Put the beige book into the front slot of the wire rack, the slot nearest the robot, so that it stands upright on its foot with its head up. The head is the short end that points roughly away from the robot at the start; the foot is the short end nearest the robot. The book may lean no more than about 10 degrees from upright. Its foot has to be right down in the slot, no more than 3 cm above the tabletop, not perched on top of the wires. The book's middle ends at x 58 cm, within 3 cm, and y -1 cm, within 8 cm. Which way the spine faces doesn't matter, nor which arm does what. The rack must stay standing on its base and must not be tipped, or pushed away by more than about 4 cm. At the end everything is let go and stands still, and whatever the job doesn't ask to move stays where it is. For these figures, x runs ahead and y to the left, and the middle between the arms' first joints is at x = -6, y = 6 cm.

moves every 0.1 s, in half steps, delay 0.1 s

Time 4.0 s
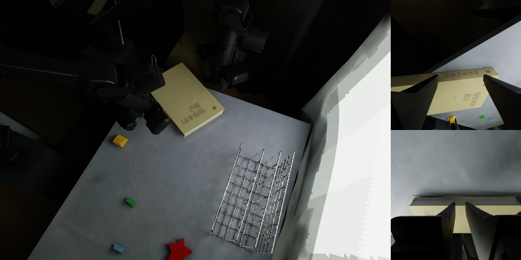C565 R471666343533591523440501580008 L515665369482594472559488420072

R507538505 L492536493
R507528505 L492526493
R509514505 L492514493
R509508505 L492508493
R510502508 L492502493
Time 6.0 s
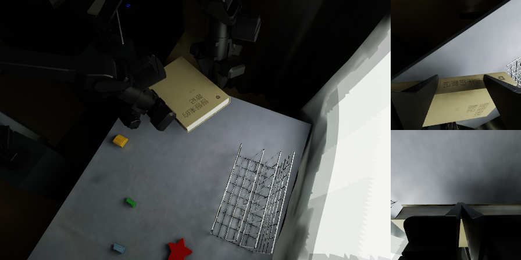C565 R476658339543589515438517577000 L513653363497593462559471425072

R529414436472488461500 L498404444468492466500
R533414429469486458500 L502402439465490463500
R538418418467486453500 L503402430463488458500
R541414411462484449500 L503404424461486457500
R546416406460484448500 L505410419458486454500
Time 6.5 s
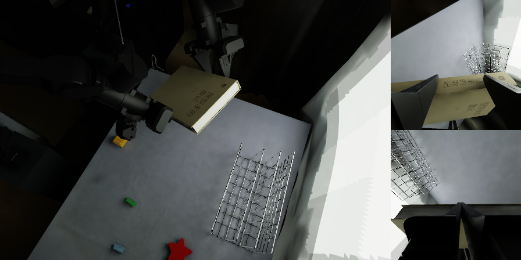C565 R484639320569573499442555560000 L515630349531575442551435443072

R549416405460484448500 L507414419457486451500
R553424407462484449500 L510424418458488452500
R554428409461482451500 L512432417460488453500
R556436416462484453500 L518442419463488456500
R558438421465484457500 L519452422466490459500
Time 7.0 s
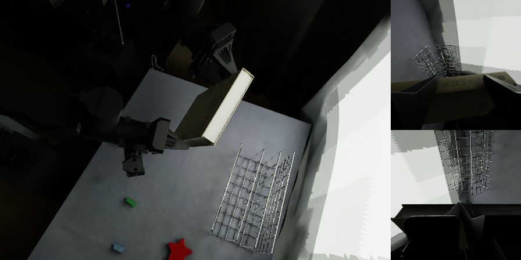C565 R497621294593536491467590528000 L520612330563533430522406476072

R558450432472486461500 L525462430471492463500
R558456439474486467500 L527470435474494468500
R555466452478490472500 L530476443478494474500
R554470461483490476500 L533482448481496478500
R549478472487492482500 L529486458487498482500
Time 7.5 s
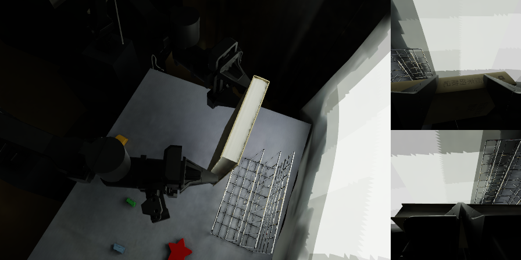C565 R512612276600507495493600505000 L529606315574498432496400498072

R547484477490494488500 L529488464490500488500
R539486487493496491500 L526490471495500492500
R532488495498496495500 L522494476496502494500
R523494502 L513494482
R516496504 L507494488
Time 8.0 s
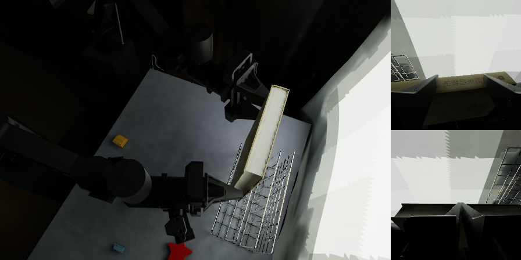C565 R521611269600500497500600499000 L537605309575489435487401503072

R508494507 L497494490
R503494508 L493494491
R502494511 L492496493
R502496511 L492496493
R502494511 L492496493
R502496511 L494498493
R501494509 L492496493
R502494511 L492496493
R502496511 L492496493
R503494510 L492496493
R501494509 L492496493
R500496511 L492496493
R502494511 L493496491
R502494511 L492494493
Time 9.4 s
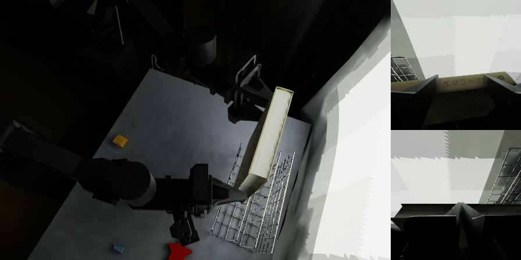C565 R523611268600500497500600499000 L539606308575488434487401503072

R502492511 L492494493
R501494509 L492494493
R501494509 L491492495
R501492509 L492494493
R502492511 L490492492
R502492511 L492492493
R502490511 L492492493
R501494509 L494494493
R502496511 L492494493
R502496511 L492496493
R502498511 L491500495499502502500
R504500512500494500500 L493504495
R504512512500494500500 L494512493499500502500
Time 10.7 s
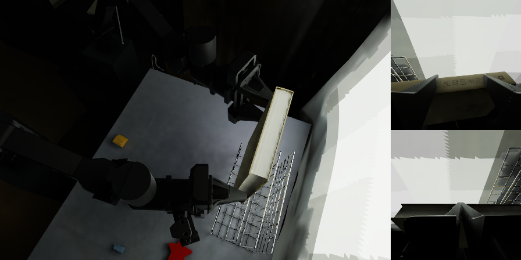C565 R523611268600500498500600499000 L539606308575489435488401503072

R504516512 L494520493
R505534510 L493534491
R504542512 L493546491
R502556511 L493552491
R502560511 L491562490
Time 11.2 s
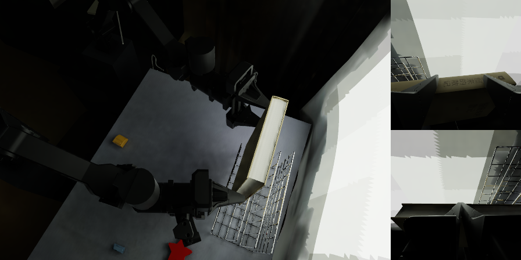C565 R523619269600500499500600499000 L539614309576490436489401503072

R501564509 L489566489
R502562511 L490562492
R502554511 L489554489
R502544511 L491544490
R502530511 L493530491
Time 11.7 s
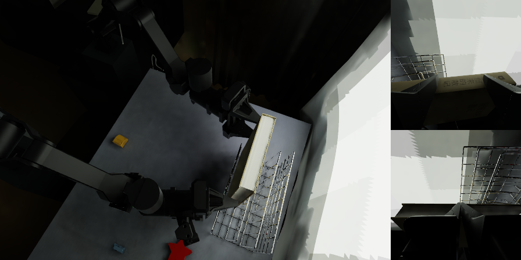C565 R523635269600501499499600499000 L538630309576490436489401503072

R502520511 L493520491
R502514511 L493512491
R502506511 L491508490
R504504512 L491504490
R504504512 L492504493
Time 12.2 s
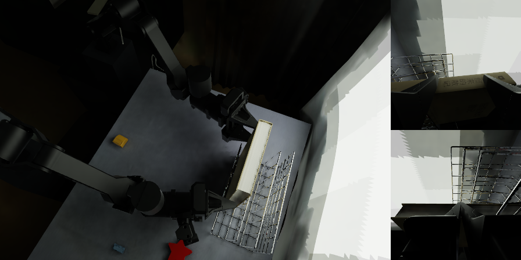C565 R523641269600500499500600499000 L538636309576490436489401503072

R502504507 L492504493
R500508504 L494508498
R497508497 L498504506
R494504487 L501506513
R490504477501500503500 L504502519
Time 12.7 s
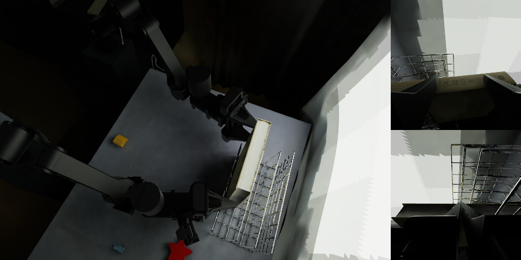C565 R522641269600499501501600499000 L538637310575489435488401504072

R488502476501504503500 L506498524
R477496481500510500500 L497492529
R468490488500512500500 L487492529
R450486496500516500500 L464482531
R438482504500520500500 L450480535502500501500
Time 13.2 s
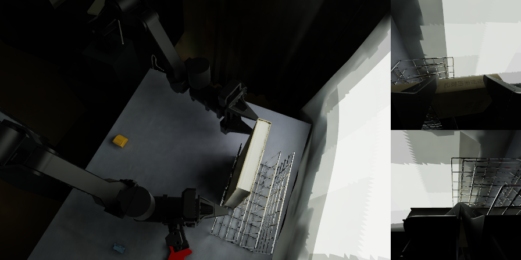C565 R517640265600500495500600499000 L536636316574489434489401503072

R429482511502520501540 L439480537502500501514
R427482517502516501540 L433478534500500500514
R439484515500510500540 L444482530500500500507
R450486513500506500540 L455482521
R476494508500502500538 L477490510
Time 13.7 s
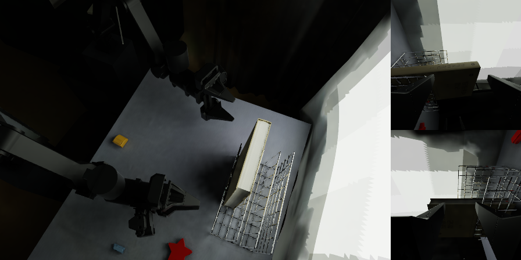C565 R501635268598500482499600499054 L522631324574490433489401503086

R493498502500502500526 L492496503
hold
hold
hold
hold
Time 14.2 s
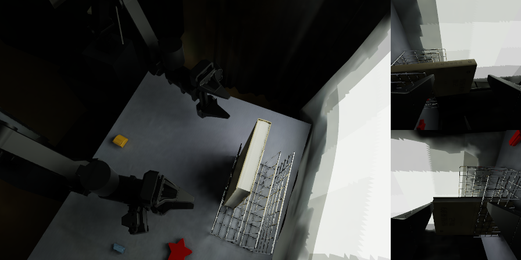C565 R499634269598500481499600499086 L520630325574490433489401503086

hold
hold
hold
hold
hold
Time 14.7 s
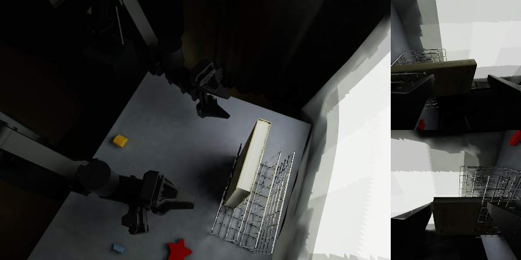C565 R499634269598500481500600499086 L520630325574490433489401503086

hold
hold
hold
hold
hold
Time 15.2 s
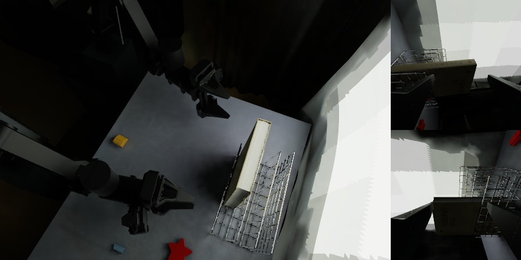C565 R499634269598500481500600499086 L520629325574490433489401503086

done
